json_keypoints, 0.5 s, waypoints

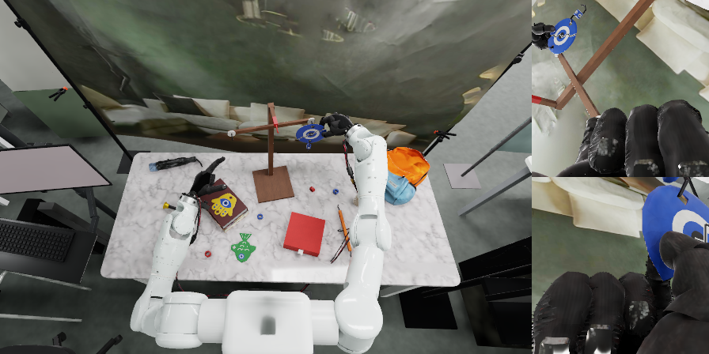R 714 -211 381, -5 72 -70, -100 -7 0, 0, tips -10 -161 174, -11 -157 165, -14 -128 91, -2 -131 77, 6 -133 70. L 507 176 337, 14 -98 -10, 99 15 -4, 97, tips -87 97 190, -76 228 194, -29 126 96, -17 127 82, -2 122 75. Camera -26 -5 1291, 49 2 -87, 1 -100 -1
{"right": {"points": [719.5, -297.3, 464.7, 723.7, -210.5, 381.3, 703.8, -211.9, 381.3], "thumb": [-9.7, -160.5, 173.8], "index": [-10.7, -157.1, 165.3], "middle": [-13.6, -127.5, 90.8], "ring": [-2.1, -131.0, 77.0], "little": [6.1, -132.6, 70.4]}, "left": {"points": [489.5, 294.4, 349.4, 564.4, 184.8, 335.0, 448.8, 167.6, 339.6], "thumb": [-86.9, 97.1, 190.4], "index": [-76.2, 228.3, 194.3], "middle": [-28.9, 126.1, 96.3], "ring": [-17.1, 126.8, 81.6], "little": [-2.1, 122.1, 74.8]}}

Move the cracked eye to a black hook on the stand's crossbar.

{"right": {"points": [720.3, -296.9, 463.2, 736.6, -209.2, 379.7, 690.7, -212.5, 380.0], "thumb": [-20.9, -150.3, 179.9], "index": [-16.2, -169.4, 173.4]}, "left": {"points": [498.2, 288.8, 350.9, 537.2, 171.7, 342.8, 477.5, 166.8, 349.6], "thumb": [-46.0, 134.4, 198.4], "index": [-26.8, 185.1, 198.1]}}
